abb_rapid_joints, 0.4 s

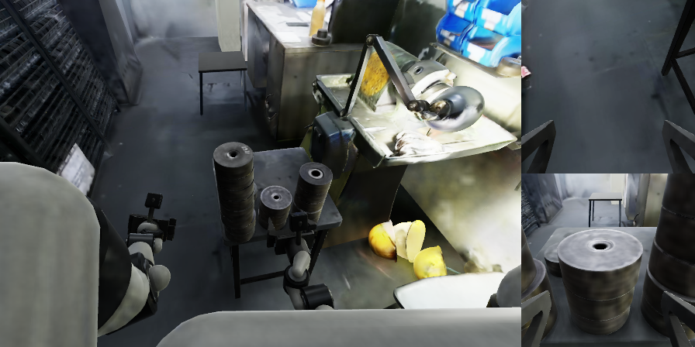R joints 31 3 -14 -98 -13 -13 2, 506 -50 114, 98 17 -13, 18 -98 0, 88. L joints -12 4 26 -41 -23 -1 -15, 577 361 -1, 75 10 -66, -2 -98 -18, 89. Torso joints 553. Base. Camera 64 58 723, 72 -5 -69, -3 -100 4
T_ROB_R: MoveAbsJ [31.1,2.5,-14.1,-97.7,-12.9,-13.0,1.7], vmax, fine, tool0;
T_ROB_R: g_MoveTo 88.4;
T_ROB_L: MoveAbsJ [-11.5,3.6,26.2,-41.0,-23.1,-1.2,-14.8], vmax, fine, tool0;
T_ROB_L: g_MoveTo 89.3;
Set_torso [553.3];
Set_base [0.0,0.0,0.0];

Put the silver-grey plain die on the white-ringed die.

T_ROB_R: MoveAbsJ [30.3,2.6,-15.2,-95.6,-12.7,-13.8,3.0], vmax, fine, tool0;
T_ROB_R: g_MoveTo 89.9;
